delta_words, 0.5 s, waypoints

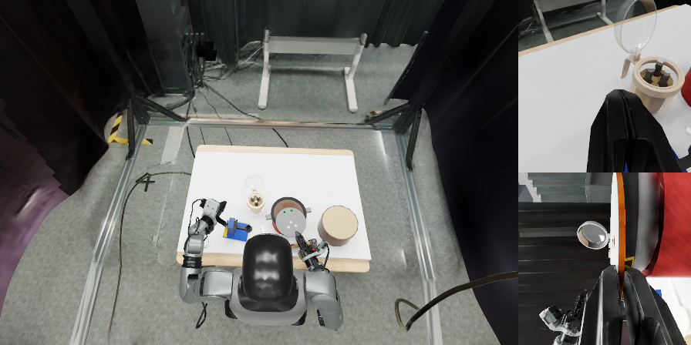R 149 1110 358, -41 -4 91, -4 100 2, 4. L -137 1029 457, 50 33 80, 85 1 -53, 0. Camera 1224, 0 87 50, 100 0 0

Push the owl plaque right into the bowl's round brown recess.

R right 2 near 3 tipaway 0 open 16 L left 1 down 1 tipaway 0
